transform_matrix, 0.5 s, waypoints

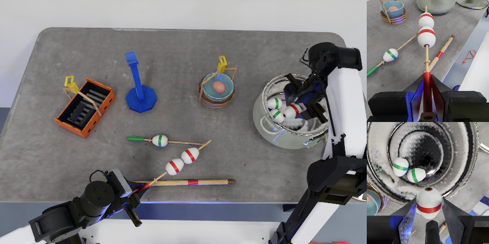R 376 -342 187, 5 2 -100, -89 -45 -5, 41. L 151 97 131, 47 -63 -61, -80 -60 0, 13. Camera -6 -1 852, 45 -1 -89, 1 -100 2
right matrix: 0.448 -0.893 0.048 0.376 -0.894 -0.448 0.017 -0.342 0.006 -0.050 -0.999 0.187; gripper: 0.041
left matrix: 0.366 -0.802 0.472 0.151 -0.490 -0.597 -0.635 0.097 0.791 0.001 -0.612 0.131; gripper: 0.013

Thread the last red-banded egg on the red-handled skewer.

right matrix: 0.759 -0.648 0.065 0.373 -0.649 -0.760 0.003 -0.322 0.047 -0.044 -0.998 0.195; gripper: 0.000
left matrix: 0.366 -0.802 0.472 0.151 -0.491 -0.597 -0.635 0.097 0.791 0.001 -0.612 0.131; gripper: 0.000
